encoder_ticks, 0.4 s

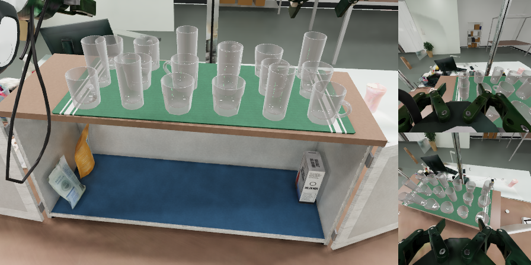R joints 11 -11 27 -76 -7 96 25, 434 -179 722, 53 15 -84, 25 -97 -2, 88. L joints 21 -45 -37 -126 -13 150 -13, 517 315 683, 89 -3 -45, -4 -100 0, 87. Camera -177 1 903, 79 3 -61, 6 -100 2
2170,1919,2357,1180,1963,3141,2335,88,2284,1540,1630,615,1905,3760,1905,87

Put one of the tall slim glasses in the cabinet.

1961,1786,2522,1064,2049,3381,2352,88,2284,1540,1630,615,1905,3760,1905,88
